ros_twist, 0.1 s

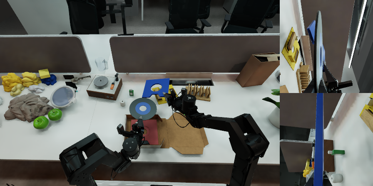R 498 -50 159, 81 55 -21, -7 -26 -96, 8. L 328 91 160, 99 -17 0, 0 1 100, 3. Camera -66 76 819, 66 3 -75, 2 -100 -2

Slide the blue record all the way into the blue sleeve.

right_twist: {linear: {x: 0.007, y: 0.078, z: -0.012}, angular: {x: 0.32, y: -0.03, z: 0.00}}
right_gripper: {position: 0.000}
left_twist: {linear: {x: 0.000, y: 0.000, z: 0.000}, angular: {x: 0.00, y: 0.00, z: 0.00}}
left_gripper: {position: 0.000}
